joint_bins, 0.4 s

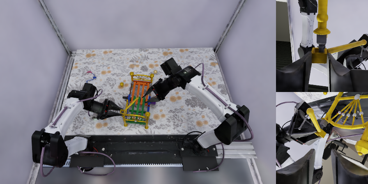R joints 34 85 82 -62 -34 84, 196 -19 250, -2 66 -75, -68 -56 -47, 26. L joints -11 66 46 -66 59 -96, 144 116 199, -12 -85 -51, 99 -13 -1, 23. Camera -180 10 949, 51 2 -86, 0 -100 -2

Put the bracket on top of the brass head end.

128 128 128 128 128 128 78 128 127 127 130 128 127 0
